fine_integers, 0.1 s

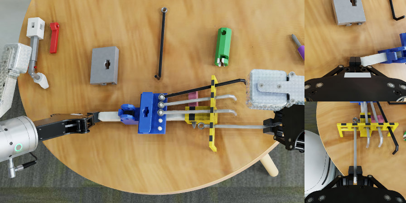R 476 -175 37, 0 66 -75, 100 1 0, 4. L 491 135 16, 42 -40 -81, -16 -92 37, 0. Camera 309 -208 715, 28 31 -91, 10 -95 -29
47618,-17531,3658,-17932,-18112,-6787,436,49081,13512,1617,26579,-935,6366,0

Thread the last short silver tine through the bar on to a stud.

47306,-17145,3436,-18222,-17758,-7019,0,49076,13507,1617,26580,-943,6352,0
